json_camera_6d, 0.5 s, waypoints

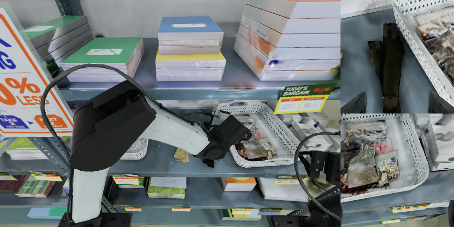R 412 117 407, 11 -11 99, 99 5 -10, 98. L 178 79 595, 28 -11 96, 95 20 -25, 57. Camera 550, -2 -75 -67
{"right": {"position": [0.412, 0.117, 0.407], "rotation": [0.034, -0.993, -0.111, 0.993, 0.046, -0.105], "gripper": 0.098}, "left": {"position": [0.178, 0.079, 0.595], "rotation": [0.163, -0.975, -0.154, 0.947, 0.198, -0.252], "gripper": 0.057}}

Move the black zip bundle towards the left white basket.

{"right": {"position": [0.412, 0.117, 0.407], "rotation": [0.034, -0.993, -0.110, 0.993, 0.046, -0.106], "gripper": 0.098}, "left": {"position": [0.172, 0.101, 0.619], "rotation": [0.177, -0.977, -0.115, 0.951, 0.200, -0.235], "gripper": 0.057}}
